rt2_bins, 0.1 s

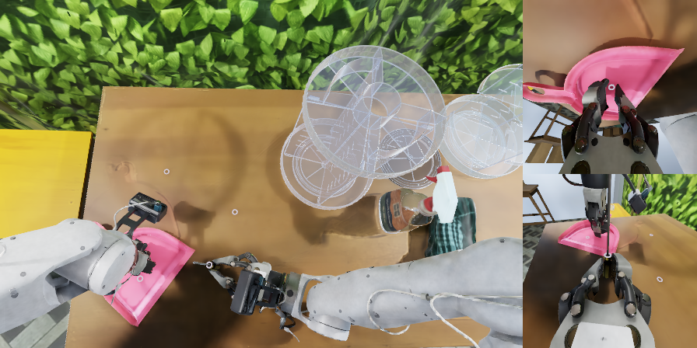R 298 57 60, 31 94 -16, 95 -30 6, 14. L 315 215 19, 0 0 -100, -42 -91 0, 10. Camera 299 7 720, 29 -7 -96, -1 -100 7

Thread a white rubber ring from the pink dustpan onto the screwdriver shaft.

0 128 128 128 128 128 128 255 129 126 145 127 128 128 238
